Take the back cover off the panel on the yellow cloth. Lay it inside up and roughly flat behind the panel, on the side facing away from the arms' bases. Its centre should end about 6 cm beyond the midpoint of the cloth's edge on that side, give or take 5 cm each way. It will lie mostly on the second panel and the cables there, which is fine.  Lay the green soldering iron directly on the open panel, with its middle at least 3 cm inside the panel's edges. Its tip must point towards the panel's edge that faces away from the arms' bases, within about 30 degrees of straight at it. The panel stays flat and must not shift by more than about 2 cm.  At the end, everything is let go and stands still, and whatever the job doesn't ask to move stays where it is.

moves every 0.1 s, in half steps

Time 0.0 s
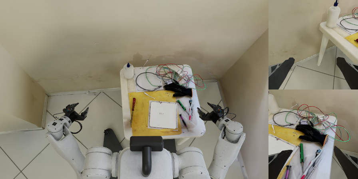C566 R610777345469556577593502536082e594760228 L413780349534557575592499460082e437769241

R477516508484502503460
R454530514469504507460
R437532521463502508460
R439532521463502508474
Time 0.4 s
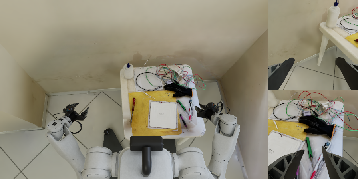C566 R602783347468570564594515530034e600757232 L413780349534557575592499460082e437769241

R437532523465502506486
R439536521463504506500e658332536
R433558511452508502500e651316565
R420576506443512500500e623342601
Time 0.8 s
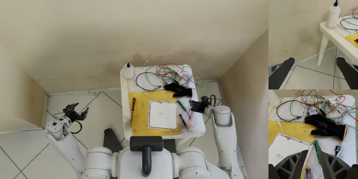C566 R592784354465575556593522528026e615743238 L413780349534557575592499460082e437769241

R431580498444514495500e589374605
R436584495445516489500e558412616
R440580496450516482500e526452619
R441568502460514478500e499492614
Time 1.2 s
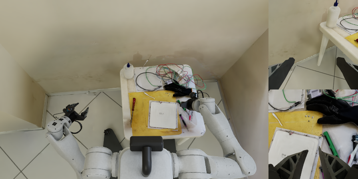C566 R580796355473589537596524513026e623733255 L413780349534557575592499460082e437769241

R437552513468510479500e476526608
R431540522475508484500e459542602
R429534526480506487500
R459518519489504494500
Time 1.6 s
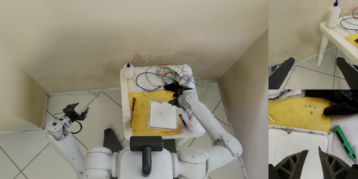C566 R569805358485596522599515503026e616739274 L413780349534557575592499460082e437769241

R456520518489504494500
R452530518484510489500e461502578
R434534519482508491500e452498587
R467520518488504492500
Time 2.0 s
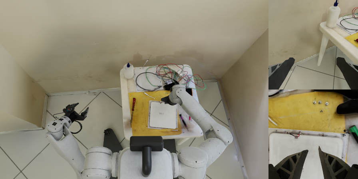C566 R560810361492599512600509497026e609741287 L413780349534557575592499460082e437769241

R470516513491504493500
R471518511491506493500
R465518510489504496500e472482549
R475514508491502495500e481470546
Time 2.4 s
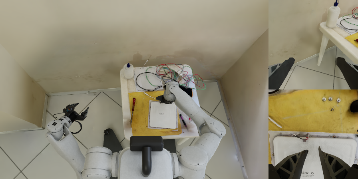C566 R554814363496600505600505493026e602741295 L413780349534557575592499460082e437769241

R488508512495502493500
R485508507495502497500
R487506504495502497500
R489506504e494474525
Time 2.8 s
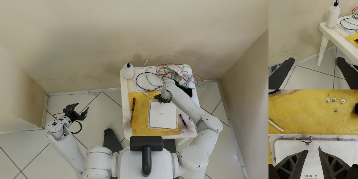C566 R551816364498600502600502491026e599739300 L413780349534557575592499460082e437769241

R489504504498500498500e498466527
R499502506
R495504505497502496500
R490504502
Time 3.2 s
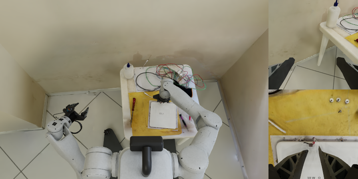C566 R550817365500600501600500491026e598735304 L413780349534557575592499460082e437769241

R494502501e496480515
Re502478512
R507498503
hold
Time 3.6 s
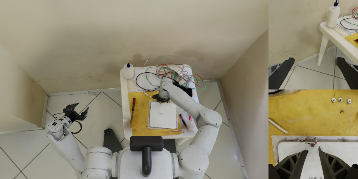C566 R549817365500600501600500491026e598733305 L413780349534557575592499460082e437769241

hold
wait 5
R500504500
R498508500
R500512500
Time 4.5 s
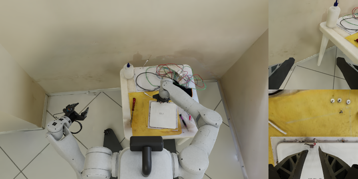C566 R549817365500600501600500490026e598733305 L413780349534557575592499460082e437769241

R498510498e498486511
R496510499e498482511
R501508504
R500510502
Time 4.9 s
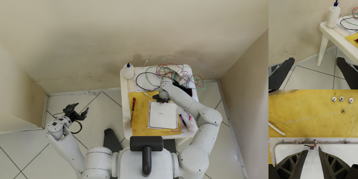C566 R549819365500600500600500490026e597731306 L413780349534557575592499460082e437769241

R498506500
R498508498
R495510497
R495510497e497492507
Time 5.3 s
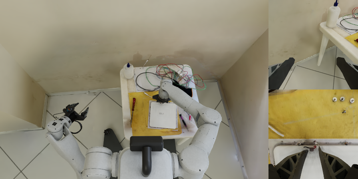C566 R549821365500600500600500490026e597731307 L413780349534557575592499460082e437769241

R495510497e497490507
R500506502
R498506500
R500500500
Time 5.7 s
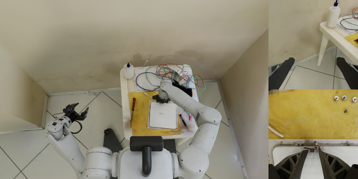C566 R549821365500600501600500490025e597730307 L413780349534557575592499460082e437769241

R500500500
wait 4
R498500498500500500493
R499500496500500500493
R499500496500500500478
R500500498500500500481
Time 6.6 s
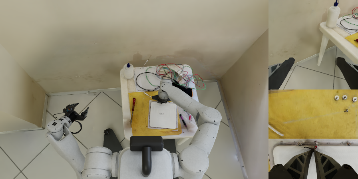C566 R549821365500600501600500491008e597730307 L413780349534557575592499460082e437769241

R500502498500502500492
R500502498500502500494
R500500498500500500494
R500500498500500502494
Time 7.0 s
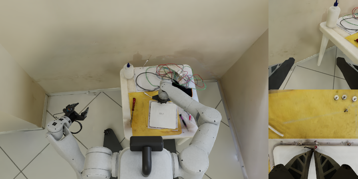C566 R549821365500600501599500490007e597730307 L413780349534557575592499460082e437769241

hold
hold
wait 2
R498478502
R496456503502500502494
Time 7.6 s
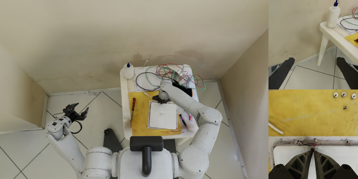C566 R549820364500600500599500490007e598729306 L413780349534557575592499460082e437769241

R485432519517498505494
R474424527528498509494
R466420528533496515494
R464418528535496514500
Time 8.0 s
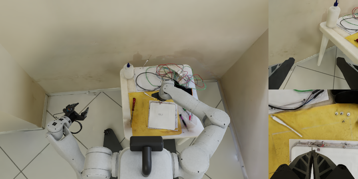C566 R545807368494599516599507492000e604726303 L413780349534557575592499460082e437769241

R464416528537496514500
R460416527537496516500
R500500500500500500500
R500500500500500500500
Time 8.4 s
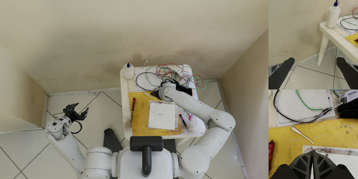C566 R540797371487594532599515495000e609724300 L413780349534557575592499460082e437769241

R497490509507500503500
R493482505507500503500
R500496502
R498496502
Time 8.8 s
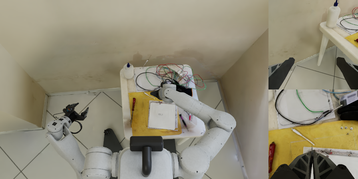C566 R540796372487593534599516495000e609724300 L413780349534557575592499460082e437769241

R498496502
R498496502
R509524490489500496525
R518550477476502490525
R515542481480502491518
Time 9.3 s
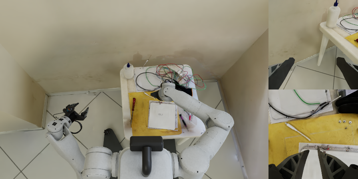C566 R542801370490596526599512493023e607724301 L413780349534557575592499460082e437769241

R513538484483502493500
R517544479478502492500
R517546479478502492500
R510528488487502496500
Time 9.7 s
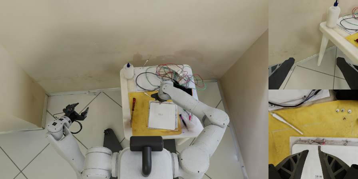C566 R544808366495599513599506491024e603726304 L413780349534557575592499460082e437769241

R510522490491502495500
R510524486489500496500
R507526485489500496500
R508522488491502495500
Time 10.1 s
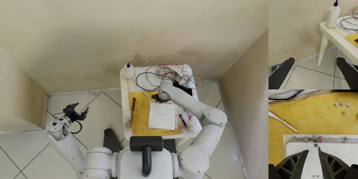C566 R546812365498600508599503490024e602727305 L413780349534557575592499460082e437769241

R505518491491500497500
R505514493494500499500
R505512493494502499500
R503512491493500497500
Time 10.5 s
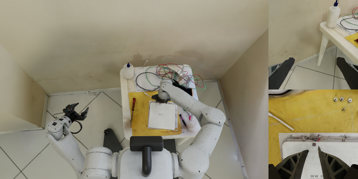C566 R547814364499600503599501489024e600727306 L413780349534557575592499460082e437769241

R503512491495500497500
R503512491496500499500e495490509
R503510493e497490507
R504502501
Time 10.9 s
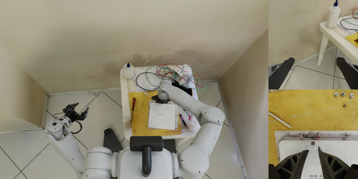C566 R547816362500600501599500490024e599726307 L413780349534557575592499460082e437769241

hold
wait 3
R500504500
R500508502
R501512504
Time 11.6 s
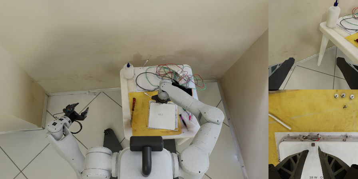C566 R547816363500600501599500489024e599726307 L413780349534557575592499460082e437769241

R502512502
R502512500
R500512500
R500512500
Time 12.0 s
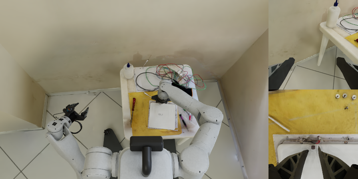C566 R547818364500600501599500489024e598727308 L413780349534557575592499460082e437769241

R500510500
R502510500
R502512498
R502512498
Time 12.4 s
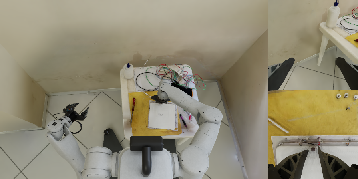C566 R547820364500600501599500489024e597728308 L413780349534557575592499460082e437769241

R500512498
R500510498
R501510496
R502510498
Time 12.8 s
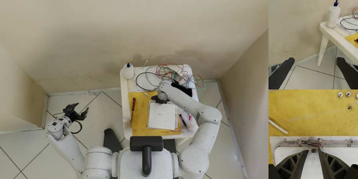C566 R547821364500600501599500489024e597728308 L413780349534557575592499460082e437769241

R502512498
R502508498
R500500500
hold
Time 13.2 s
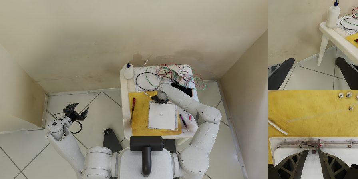C566 R547822364500600501599500490024e597729308 L413780349534557575592499460082e437769241

R500498500
hold
hold
R502500498500500500494
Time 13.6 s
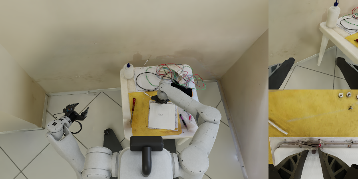C566 R547821364500600501599500490023e597729308 L413780349534557575592499460082e437769241

R503500493500500500494
R503500495
R504500497
hold
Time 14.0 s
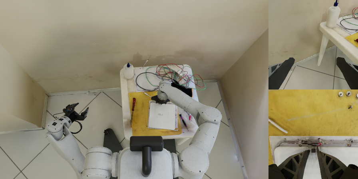C566 R547821364500600501599500490019e597728308 L413780349534557575592499460082e437769241

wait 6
R500504498
R500504500
R500502500500500500482
R500502500500500500482
R502502500502500500492
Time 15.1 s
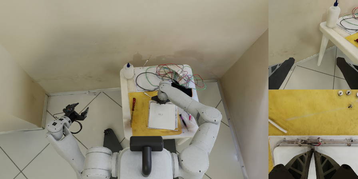C566 R547821364500600501599500489007e597729308 L413780349534557575592499460082e437769241

R500502500502500500494
R500502500500500500494
R500502500500500500494
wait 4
R502496500
R502492500
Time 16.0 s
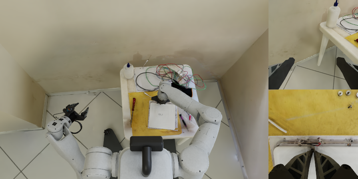C566 R547821363500600501599500489007e598728307 L413780349534557575592499460082e437769241

R500484500
R498478502
R497474507
R499472506
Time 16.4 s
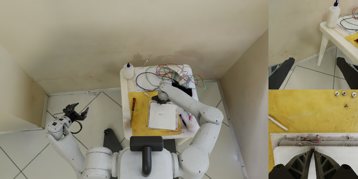C566 R548818363500600501599500490007e598727307 L413780349534557575592499460082e437769241

R497480507
R497488507
R497494505
R497494505
R497494505
R497494505
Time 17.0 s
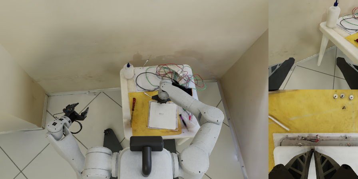C566 R548817363500600501599500489007e599727307 L413780349534557575592499460082e437769241

R498496502
hold
hold
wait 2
R496490503504500501494
